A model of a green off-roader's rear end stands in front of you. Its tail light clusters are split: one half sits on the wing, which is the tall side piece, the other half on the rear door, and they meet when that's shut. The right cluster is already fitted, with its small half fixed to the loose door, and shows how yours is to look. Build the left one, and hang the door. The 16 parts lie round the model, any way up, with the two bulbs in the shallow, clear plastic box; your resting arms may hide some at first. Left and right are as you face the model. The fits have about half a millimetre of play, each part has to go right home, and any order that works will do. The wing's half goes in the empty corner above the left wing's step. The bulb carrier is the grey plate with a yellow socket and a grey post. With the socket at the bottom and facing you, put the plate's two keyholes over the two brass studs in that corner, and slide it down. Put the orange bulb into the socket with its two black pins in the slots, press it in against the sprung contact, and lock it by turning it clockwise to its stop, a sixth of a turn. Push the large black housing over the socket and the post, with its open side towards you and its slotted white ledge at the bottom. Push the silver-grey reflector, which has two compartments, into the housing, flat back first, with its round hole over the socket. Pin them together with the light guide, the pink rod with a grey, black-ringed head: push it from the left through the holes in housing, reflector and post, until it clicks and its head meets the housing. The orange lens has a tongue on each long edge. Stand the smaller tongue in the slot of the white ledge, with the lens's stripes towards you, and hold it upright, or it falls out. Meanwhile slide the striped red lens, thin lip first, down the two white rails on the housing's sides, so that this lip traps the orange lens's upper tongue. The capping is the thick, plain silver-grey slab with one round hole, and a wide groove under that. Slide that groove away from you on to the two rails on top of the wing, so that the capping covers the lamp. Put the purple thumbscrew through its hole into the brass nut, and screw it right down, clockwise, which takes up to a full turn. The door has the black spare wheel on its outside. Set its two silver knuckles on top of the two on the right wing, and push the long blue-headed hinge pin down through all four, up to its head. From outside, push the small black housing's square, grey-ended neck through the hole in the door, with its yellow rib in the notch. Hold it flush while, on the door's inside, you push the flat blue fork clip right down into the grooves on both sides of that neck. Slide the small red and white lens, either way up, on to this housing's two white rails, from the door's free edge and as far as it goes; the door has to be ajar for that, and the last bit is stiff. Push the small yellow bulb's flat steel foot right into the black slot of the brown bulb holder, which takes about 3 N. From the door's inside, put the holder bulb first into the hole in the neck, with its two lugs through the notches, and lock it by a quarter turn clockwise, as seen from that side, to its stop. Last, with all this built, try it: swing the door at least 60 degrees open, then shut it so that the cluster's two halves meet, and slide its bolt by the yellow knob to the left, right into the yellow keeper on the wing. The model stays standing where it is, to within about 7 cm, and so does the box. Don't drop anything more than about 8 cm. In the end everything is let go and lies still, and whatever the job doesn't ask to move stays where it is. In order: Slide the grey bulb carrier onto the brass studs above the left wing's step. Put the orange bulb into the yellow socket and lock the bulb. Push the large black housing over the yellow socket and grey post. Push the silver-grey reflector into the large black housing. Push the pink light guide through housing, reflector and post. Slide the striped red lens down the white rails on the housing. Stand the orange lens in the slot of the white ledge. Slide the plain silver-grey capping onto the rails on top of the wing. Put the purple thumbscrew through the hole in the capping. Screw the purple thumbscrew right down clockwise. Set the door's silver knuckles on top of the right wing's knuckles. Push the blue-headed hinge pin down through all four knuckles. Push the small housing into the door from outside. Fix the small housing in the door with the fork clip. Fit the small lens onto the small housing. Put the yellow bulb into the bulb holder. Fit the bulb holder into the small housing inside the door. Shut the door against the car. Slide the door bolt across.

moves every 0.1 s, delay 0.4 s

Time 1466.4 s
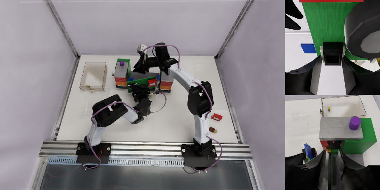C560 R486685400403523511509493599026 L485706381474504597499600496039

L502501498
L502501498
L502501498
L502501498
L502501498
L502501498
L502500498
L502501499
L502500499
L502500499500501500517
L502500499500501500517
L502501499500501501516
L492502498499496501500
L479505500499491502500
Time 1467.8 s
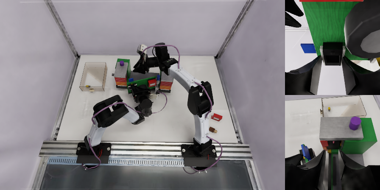C560 R486685400403523510509494599026 L485706380473504596499600496039

L477504500499490502500
L478504500499490502500
L482504492499492502500
L487504484499494501500
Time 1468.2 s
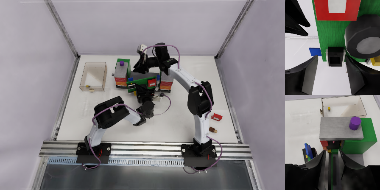C560 R486685400403523510509494599026 L492706379484503599500600497055

L493502485499497501500
L498499485
L504496485
L505496485
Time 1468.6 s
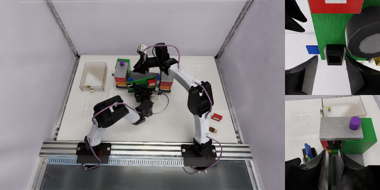C560 R486685400403523510509494599026 L487707379477504597499600496055

L505495485
L504495486
L504496486
L504496486
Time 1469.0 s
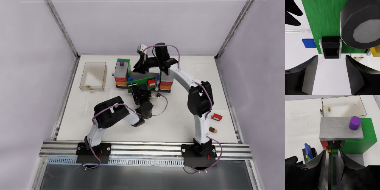C560 R486685400403523510509494599026 L487708376476504597498600495055

L503496489
L501496492
L500496495
L500496495
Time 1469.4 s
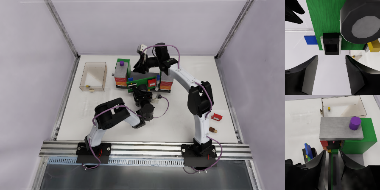C560 R486685400403523510509494599026 L488708373476504597499600496055

L500496496
L500496496
L501496496
L501496497
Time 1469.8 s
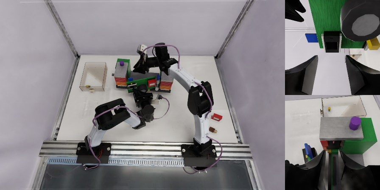C560 R486685400403523510509494599026 L488708372475504597500600496055

L501496498
L500496499
L499496500
L499496500
L500497500
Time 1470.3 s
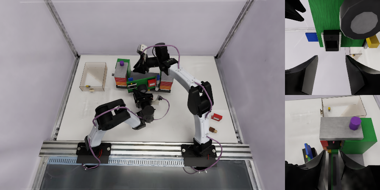C560 R486685400403523510509494599026 L488708371475504597498600495055

hold
hold
hold
hold
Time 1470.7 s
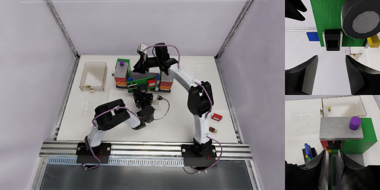C560 R486685400403523510509494599026 L488707371475504597499600496055

R511488502500500500516
R522477505501501499516
R535472507502503497512
R545465510504505497500
R547464509506505497500
